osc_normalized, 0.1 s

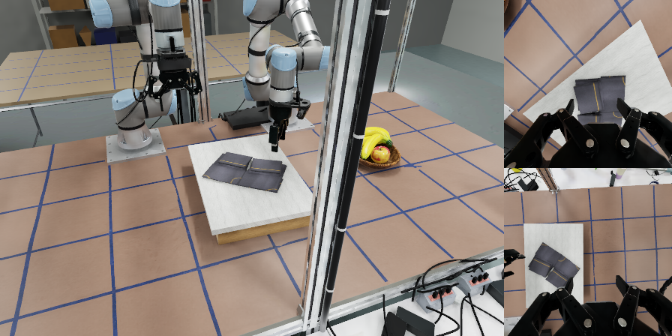R 516 -219 385, 12 -2 -99, -3 -100 2, 88. L 532 106 204, 0 -1 -100, 77 -64 1, 88. Camera 1498 -334 815, -78 28 -55, 34 94 0

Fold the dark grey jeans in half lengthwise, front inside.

[0.000, 0.000, 0.000, 0.000, 0.000, 0.000, -0.99, -0.010, -0.044, -0.043, 0.005, 0.002, 0.041, -0.99]
